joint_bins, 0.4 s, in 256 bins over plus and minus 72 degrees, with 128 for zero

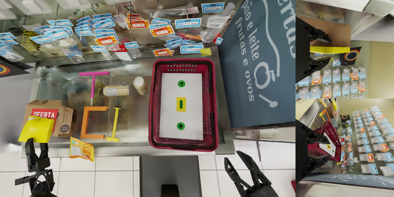R joints 77 -37 -10 -125 -25 -41 10, 216 -240 263, 89 45 -13, 44 -89 -6, 47. L joints 21 31 42 -50 111 38 -41, 283 695 136, 96 29 2, -2 0 100, 65. Camera 296 -6 882, 24 12 -96, -1 -99 -13

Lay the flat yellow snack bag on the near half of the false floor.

128 128 128 128 128 128 128 118 128 128 128 128 128 128 128 128
